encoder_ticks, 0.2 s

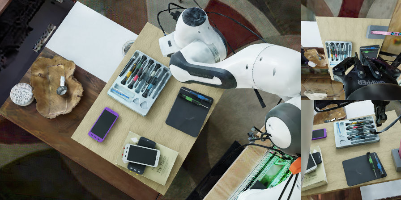R joints -54 29 33 -117 -18 139 -113, 547 -211 396, -2 6 -100, -98 -20 0, 17. Camera 331 192 1643, 16 -17 -97, -74 -68 0
1436,2382,2420,722,1844,3628,762,17

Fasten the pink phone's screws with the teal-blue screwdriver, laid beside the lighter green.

1600,2328,2312,630,1631,3741,1039,16
